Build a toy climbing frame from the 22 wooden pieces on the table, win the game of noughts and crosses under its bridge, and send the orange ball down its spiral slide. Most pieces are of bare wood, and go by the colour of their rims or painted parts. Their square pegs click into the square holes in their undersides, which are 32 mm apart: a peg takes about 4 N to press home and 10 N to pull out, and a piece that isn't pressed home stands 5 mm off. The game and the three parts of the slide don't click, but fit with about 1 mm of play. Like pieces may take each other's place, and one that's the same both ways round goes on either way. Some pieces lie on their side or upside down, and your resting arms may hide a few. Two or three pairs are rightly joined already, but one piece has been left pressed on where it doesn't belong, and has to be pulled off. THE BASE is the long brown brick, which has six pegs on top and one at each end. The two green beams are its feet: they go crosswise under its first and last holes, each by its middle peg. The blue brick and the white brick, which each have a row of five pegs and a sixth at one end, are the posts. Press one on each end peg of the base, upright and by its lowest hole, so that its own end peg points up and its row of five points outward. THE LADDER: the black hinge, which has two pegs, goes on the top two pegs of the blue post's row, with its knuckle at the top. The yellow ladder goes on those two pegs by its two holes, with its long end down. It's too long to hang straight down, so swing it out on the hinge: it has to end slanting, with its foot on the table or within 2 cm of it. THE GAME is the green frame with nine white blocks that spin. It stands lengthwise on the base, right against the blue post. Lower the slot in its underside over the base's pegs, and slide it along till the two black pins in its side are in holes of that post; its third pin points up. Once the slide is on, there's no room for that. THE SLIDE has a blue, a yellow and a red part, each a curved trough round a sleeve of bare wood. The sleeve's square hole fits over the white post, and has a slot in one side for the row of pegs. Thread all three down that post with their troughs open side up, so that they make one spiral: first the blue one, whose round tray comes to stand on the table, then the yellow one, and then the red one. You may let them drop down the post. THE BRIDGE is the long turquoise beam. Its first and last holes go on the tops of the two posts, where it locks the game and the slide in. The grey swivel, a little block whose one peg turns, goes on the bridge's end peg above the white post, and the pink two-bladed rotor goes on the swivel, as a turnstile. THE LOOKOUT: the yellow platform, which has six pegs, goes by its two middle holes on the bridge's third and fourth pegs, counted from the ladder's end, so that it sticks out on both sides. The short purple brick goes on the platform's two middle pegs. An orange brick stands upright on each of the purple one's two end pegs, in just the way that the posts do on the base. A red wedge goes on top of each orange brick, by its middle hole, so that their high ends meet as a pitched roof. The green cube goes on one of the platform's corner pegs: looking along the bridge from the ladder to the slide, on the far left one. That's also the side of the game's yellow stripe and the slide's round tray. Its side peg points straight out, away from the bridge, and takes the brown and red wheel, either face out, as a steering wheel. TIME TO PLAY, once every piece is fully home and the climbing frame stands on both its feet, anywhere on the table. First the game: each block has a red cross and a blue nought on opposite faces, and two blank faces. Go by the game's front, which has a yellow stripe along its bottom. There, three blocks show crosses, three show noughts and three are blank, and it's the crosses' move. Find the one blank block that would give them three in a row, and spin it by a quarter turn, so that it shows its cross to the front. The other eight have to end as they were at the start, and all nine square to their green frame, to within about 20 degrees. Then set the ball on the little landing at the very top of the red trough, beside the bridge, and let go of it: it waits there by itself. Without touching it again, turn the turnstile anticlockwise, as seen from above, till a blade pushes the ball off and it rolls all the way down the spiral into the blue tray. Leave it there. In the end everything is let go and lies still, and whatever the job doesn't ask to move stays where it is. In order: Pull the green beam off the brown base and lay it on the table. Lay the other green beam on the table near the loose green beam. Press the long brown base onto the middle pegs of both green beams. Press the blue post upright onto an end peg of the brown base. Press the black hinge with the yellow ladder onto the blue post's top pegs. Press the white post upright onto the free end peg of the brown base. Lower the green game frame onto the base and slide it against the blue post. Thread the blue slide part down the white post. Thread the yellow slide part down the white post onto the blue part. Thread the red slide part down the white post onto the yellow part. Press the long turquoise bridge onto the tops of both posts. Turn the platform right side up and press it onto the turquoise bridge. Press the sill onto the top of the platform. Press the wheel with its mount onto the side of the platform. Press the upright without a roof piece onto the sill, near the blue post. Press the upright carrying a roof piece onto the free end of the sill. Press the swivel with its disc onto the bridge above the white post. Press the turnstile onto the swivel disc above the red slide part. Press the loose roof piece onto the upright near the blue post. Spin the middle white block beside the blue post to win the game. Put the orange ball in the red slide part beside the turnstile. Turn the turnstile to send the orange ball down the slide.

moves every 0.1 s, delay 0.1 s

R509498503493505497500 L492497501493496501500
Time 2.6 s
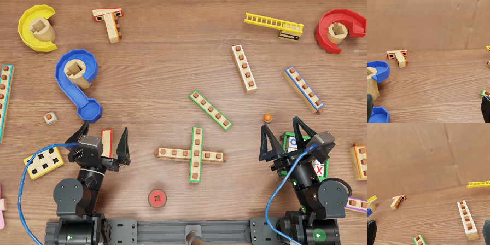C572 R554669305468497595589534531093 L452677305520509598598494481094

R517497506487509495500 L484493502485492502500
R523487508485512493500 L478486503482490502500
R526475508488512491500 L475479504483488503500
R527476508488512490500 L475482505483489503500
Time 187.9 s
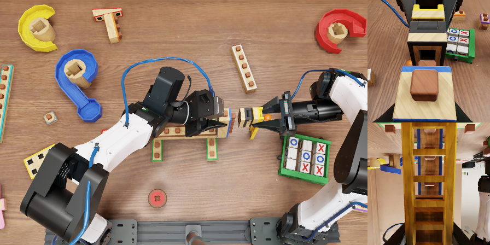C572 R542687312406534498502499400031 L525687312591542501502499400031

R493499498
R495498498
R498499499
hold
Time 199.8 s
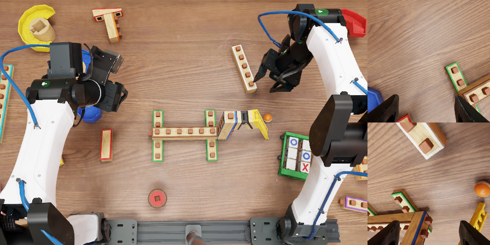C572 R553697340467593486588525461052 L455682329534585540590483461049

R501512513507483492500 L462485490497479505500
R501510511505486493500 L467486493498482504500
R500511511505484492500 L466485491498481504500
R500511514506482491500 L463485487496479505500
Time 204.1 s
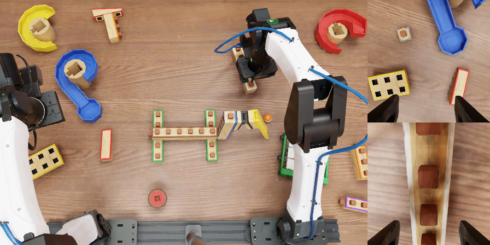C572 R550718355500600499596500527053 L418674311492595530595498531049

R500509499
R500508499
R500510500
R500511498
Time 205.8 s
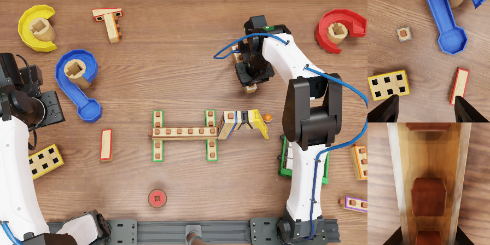C572 R550725354500600498596500527031 L418674311492595530595498531049

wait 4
R499478504503500500490
R499456509505500501490
R491452511507493501490
R483452516510485502490
R476461515510479502490
R474467513509475502490
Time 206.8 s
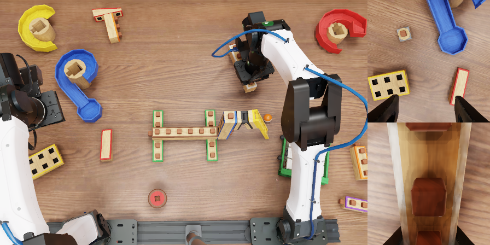C572 R548721354501600496594500534031 L418674311492595530595498531049

R475472511508474502490
R477477510506474502490
R478478509506474502490
R477479509506474502490
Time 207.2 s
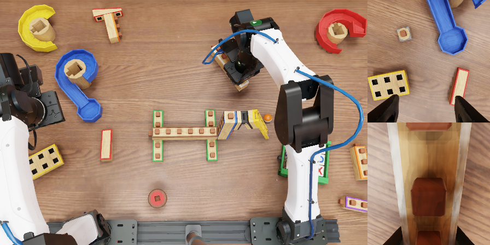C572 R540718354500600499582500557031 L418674311492595530595498531049

R477482506505473501490
R477482506505473501490
R477484505504473501490
R478486504503474501490
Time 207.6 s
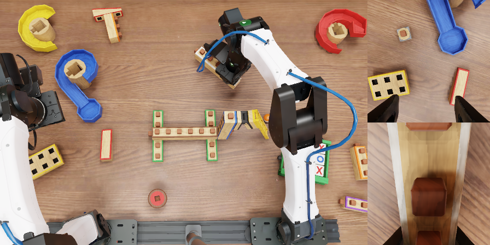C572 R533716354500600501564499577031 L418674311492595530595498531049

R480489503503474501490
R481491502502474500490
R482492501501473500490
R483493500501473499490
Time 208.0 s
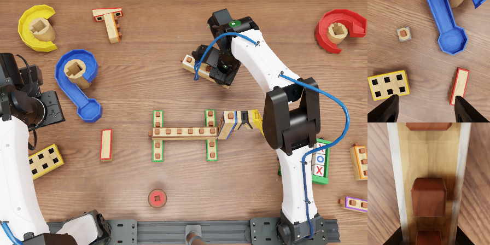C572 R527716353501600501542499591031 L418674311492595530595498531049

R486500499501477500490
R490505500501482500490
R494508499500487500490
R497509498499491500490
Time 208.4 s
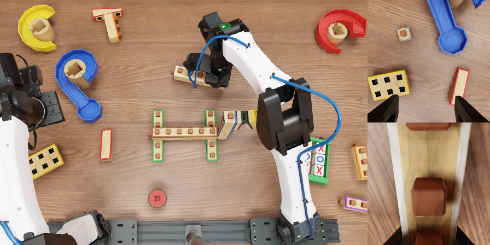C572 R523717352502600500520499598031 L418674311492595530595498531049

R499510497498495500490
R499509499499497500490
R499508500
R499507499
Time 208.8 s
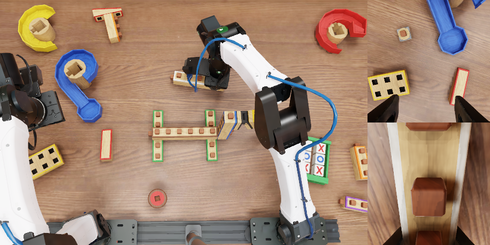C572 R523721352503600499515500599031 L418674311492595530595498531049

R499507499
R498507499
R498505499
R499502499
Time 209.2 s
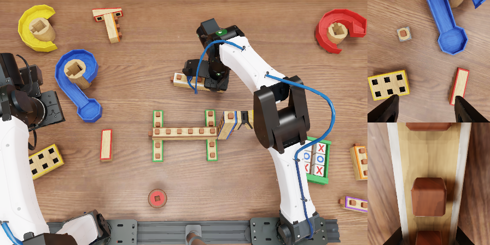C572 R523724352503600499515500599031 L418674311492595530595498531049

hold
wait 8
R499500499500500501521
R499500499500500501521
R499498499500500500518
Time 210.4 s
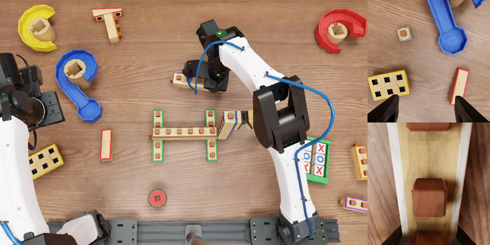C572 R523725351502600499514501599042 L418674311492595530595498531049

R499496502
R499496503
R498496502
R498481505503500501500 L506503506499505499500
R497466507504500502500 L512505513498510499500
R495452512507500503500 L516507519497515498500
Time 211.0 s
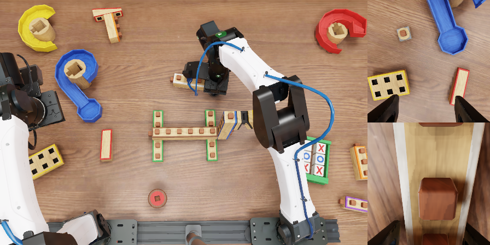C572 R523725350503600498514502599051 L418674311492595529595498531049

R494455515509500504500 L515503516498514499500
R504452514509505504500 L517501517500516498500
R515451510507510503500 L520500520501519498500
R521451510506513503500 L522501522500521498500
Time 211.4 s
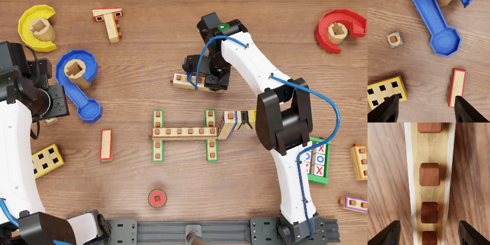C572 R523716351502600500515500599051 L421676316496596527598498520049

R531454509507518503500 L526502525500523497500
R538459505506522503500 L528502526501525497500
R534468500504520502500 L525501522501522497500
R535472496503521503500 L527502521501523497500
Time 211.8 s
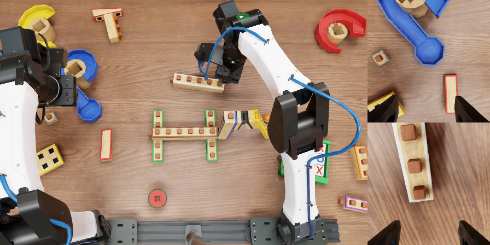C572 R531705353500600504529496596051 L427678324503597526600496501049

R536474495504522503500 L530503523501525497500
R531476496504520503500 L527503519501522498500
R532472496505521503500 L529504519501522497500
R534471495506523503500 L531503520502523497500
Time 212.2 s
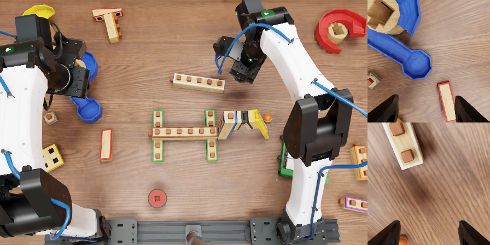C572 R542699351499600505545496589051 L433679331510597524598495482049

R529476496505520503500 L528503517502520497500
R532474495506521503500 L530505516502522497500
R533474491505523503500 L532505519502523497500
R529478491504520503500 L529504516502520497500
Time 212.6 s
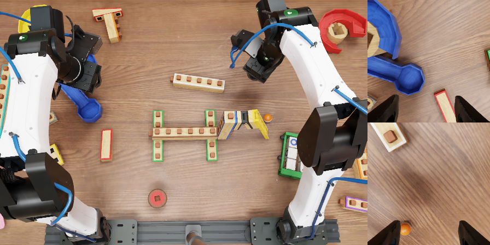C572 R550693349498600509561494579051 L440681337515596522593493464049

R531477489505521503500 L532507515502521496500
R532477485505523503500 L535507516502523496500
R527481488505519502500 L531505514502520496500
R529479488506521503500 L535508513502522496500
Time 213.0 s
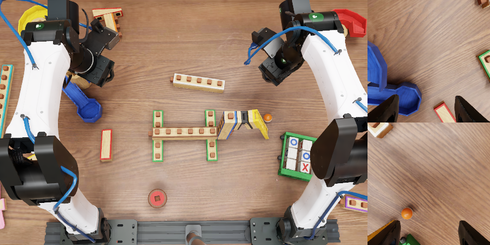C572 R558689346498599511573493568051 L446683342520596520586492450049

R531480484505523503500 L538508514502524495500
R526484486504520503500 L532506511502520496500
R527482484505521503500 L536509510502522495506
R529482480505523503500 L539510511503523495506
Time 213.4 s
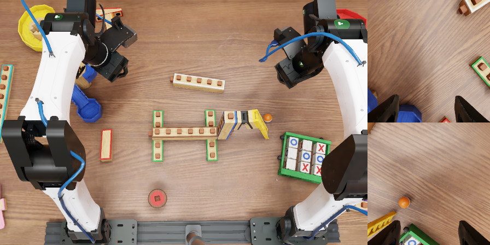C572 R567683342499599516585492552051 L455686347526595517575491434049

R534481475506527503500 L547513512503527494500
R535480474507528503500 L551516510503529494500
R524485482505521502500 L538511506502522495500
R522488481505521503500 L537510505503521494500
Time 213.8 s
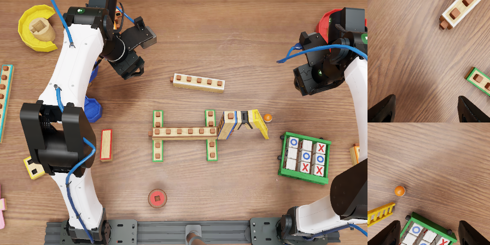C572 R577678334501598521595493530051 L467691351532594511557490418054

R523491477504523503500 L540510506503523494500
R521492480504520503500 L535509503502519494500
R520489480505520502500 L540513501502521494500
R520491477505522503500 L542514500503522493500
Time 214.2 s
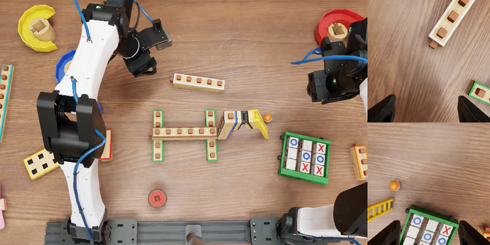C572 R583675327502597524599495512051 L476695354537593508541491409054

R518493480504519502500 L536511500503519494500
R518494480504520502500 L539514497502521494500
R518498477504521502500 L542514499503522493500
R516499480503518502500 L537512498502519493500
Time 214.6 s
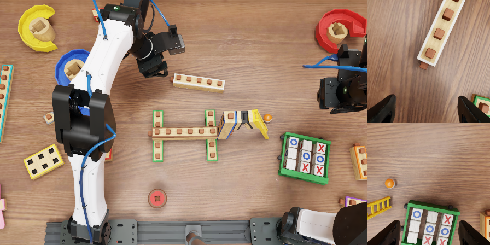C572 R588674321505596526600497495051 L485699355541591503525492404054

R515498479503519502500 L539515494502520493500
R515499479503519502500 L539513495503520493500
R514500479503518501500 L537512495503519493500
R510499487503513501500 L535511494502518493500
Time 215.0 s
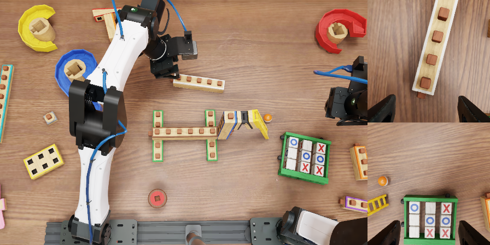C572 R592674314507596527598499479051 L495704355544590498508494401054

R507499494502509500500 L530509494502516493500
R506500497501507500500 L527507494502514494500
R505500497501505500500 L524505494502513494500
R505500497501505499500 L522504494502511495500
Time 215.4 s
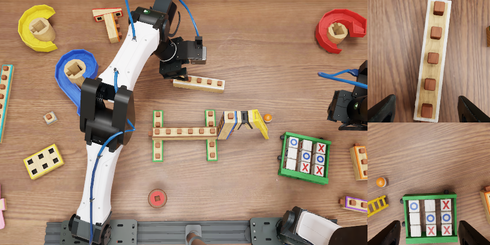C572 R593674312508596528596500473051 L502707356547588495495497400054

R505500497501505499500 L518506494501508496500
R505499498501504499500 L516508494500506496500
R504498498 L515510494499504497500
R503499499 L516512495500504497500
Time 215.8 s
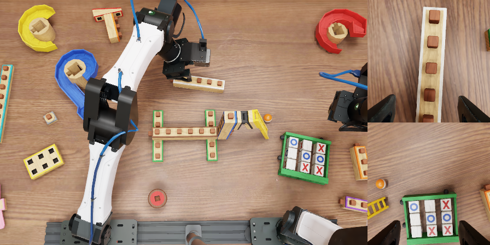C572 R593674312508596528595501470051 L504707355547588495491499400054

L515513494499503497500
L512513491497503498500
L509511490496503498500
L508510490496503498500
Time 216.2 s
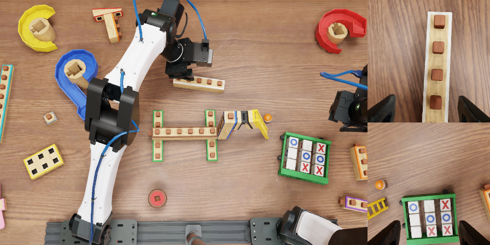C572 R594674312509595528595500469051 L506708356548588496490502401054

L509509490497502498500
L509509491497502498500
L508507492497502498500
L506502495
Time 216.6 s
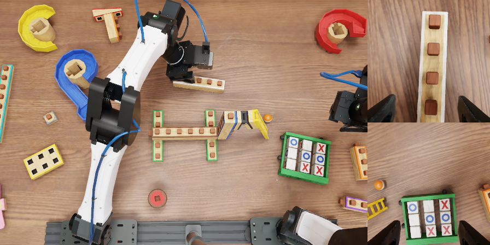C572 R594674312509595528595500469051 L507710355548587494489500401054

L502502498
L500502499
hold
hold
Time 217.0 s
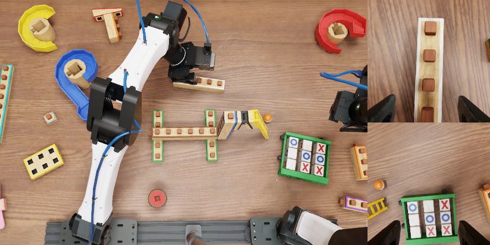C572 R594674312509595528595500469051 L508710354550586493488499401054

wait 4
L506510499500501500500
L512518498
L512518496499502501500
L512517494
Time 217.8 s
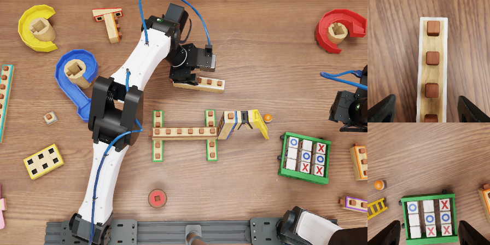C572 R594674312509595528595500469051 L510714354550586493487499401054

L510513498
L508511500
L505508499
L504508498
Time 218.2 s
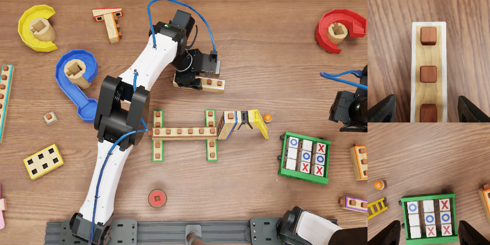C572 R594674312509595528595500469051 L513719353550586492484499401054

L505507499
L505508499
L505509498
L504509498
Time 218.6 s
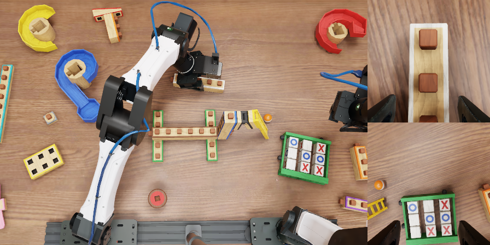C572 R594674312509595528595500469051 L515721353550586492484500401054

L504508498
L503505499
L502502499
hold
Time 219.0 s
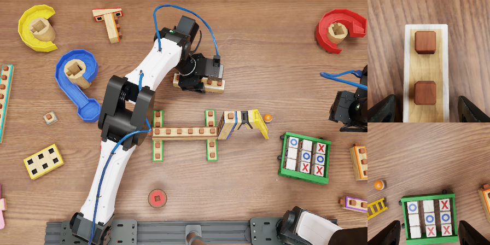C572 R594674312509595528595500469051 L516723353550586491484499401054

hold
hold
L500500500500498501460
L500500501500499501460
L499499500500499501467
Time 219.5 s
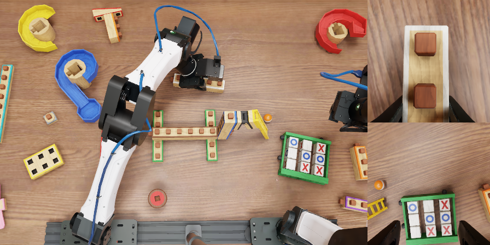C572 R594674312509595528595500469051 L516724353550586491485499401032

L499499500500499501470
L499499500500499501470
L499499500500499501470
hold
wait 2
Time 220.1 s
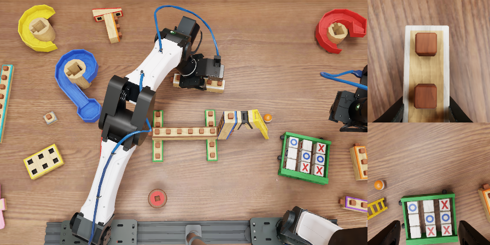C572 R594674312509595528595500469051 L516724353550586491486498401031

hold
R493499507500494500500 L500484502502500500490
R486499513500488500500 L500469504504500499490
R480498519501484499500 L502455508506500498490
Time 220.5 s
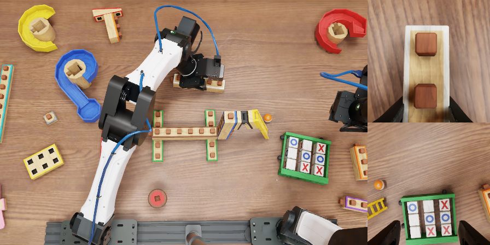C572 R594674312509595528596500470051 L516724352550586491487498401031

R472497524501478499500 L493455506501495498490
R466494527503475499500 L487456507497489496490
R462492527504473499500 L482458506494483494490
R460491525505472500500 L478461507492479494490
